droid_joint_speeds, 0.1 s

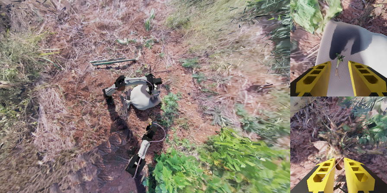R joints 32 98 39 3 -4 -6, 303 -141 31, 43 35 -83, 63 -77 0, 19. L joints -16 133 119 -70 20 58, 443 160 115, 1 -36 -93, -97 -23 8, 40. Camera 259 -66 1229, 9 19 -98, 91 -43 0

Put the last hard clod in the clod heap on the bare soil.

[0.00, 0.03, -0.01, 0.02, 0.00, 0.00, 1.00, 0.00, 0.00, -0.02, 0.02, 0.00, 0.00, 0.57]
